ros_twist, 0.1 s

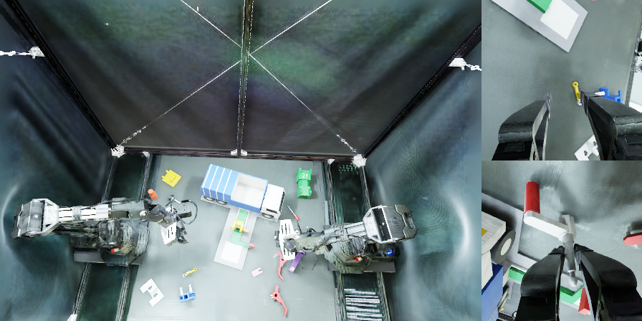R 32 -170 44, 27 22 -94, -95 -10 -30, 8. L -5 191 159, -22 -56 -80, -87 -25 42, 32. Camera -218 11 1257, 44 -2 -90, 3 -100 3

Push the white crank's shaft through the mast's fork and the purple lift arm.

right_twist: {linear: {x: 0.001, y: -0.007, z: 0.082}, angular: {x: 0.00, y: 0.00, z: 0.00}}
right_gripper: {position: 0.000}
left_twist: {linear: {x: 0.000, y: 0.000, z: 0.000}, angular: {x: 0.00, y: 0.00, z: 0.00}}
left_gripper: {position: 0.036}
